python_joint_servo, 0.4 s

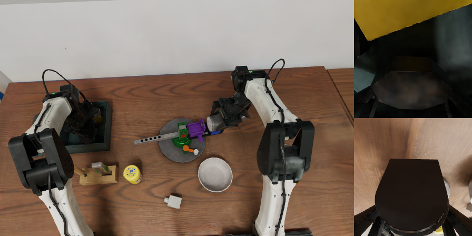R joints 0 128 109 -75 -25 78, 419 -176 106, -7 42 -90, -98 -19 -1, 62. L joints 12 135 107 -64 -2 33, 434 350 31, -3 3 -100, -37 -93 -2, 76. Camera 55 -3 819, 48 -3 -88, -6 -100 -1
right.servo_j([0.008, 2.234, 1.906, -1.309, -0.438, 1.367])
right.gripper.move(0.062)
left.servo_j([0.216, 2.360, 1.875, -1.113, -0.041, 0.584])
left.gripper.move(0.076)

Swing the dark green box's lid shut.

right.servo_j([0.003, 2.243, 1.919, -1.316, -0.433, 1.365])
right.gripper.move(0.078)
left.servo_j([0.216, 2.360, 1.875, -1.113, -0.041, 0.582])
left.gripper.move(0.088)
